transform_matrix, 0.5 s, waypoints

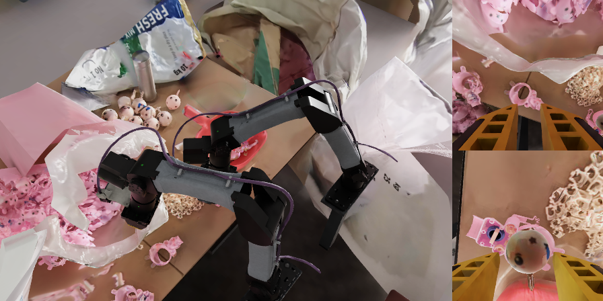R 292 71 56, 5 5 -100, 93 37 6, 55. L 331 318 176, 23 9 -97, 38 -92 0, 19. Camera -165 580 1137, 39 -46 -80, -77 -64 0
right matrix: -0.374 0.926 0.049 0.292 0.927 0.371 0.050 0.071 0.028 0.064 -0.998 0.056; gripper: 0.055
left matrix: 0.895 0.384 0.228 0.331 0.373 -0.923 0.090 0.318 0.245 0.005 -0.969 0.176; gripper: 0.019

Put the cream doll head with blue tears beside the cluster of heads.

right matrix: -0.372 0.927 0.055 0.294 0.928 0.369 0.056 0.071 0.032 0.072 -0.997 0.050; gripper: 0.002
left matrix: 0.895 0.383 0.229 0.331 0.373 -0.924 0.090 0.318 0.245 0.005 -0.969 0.176; gripper: 0.020
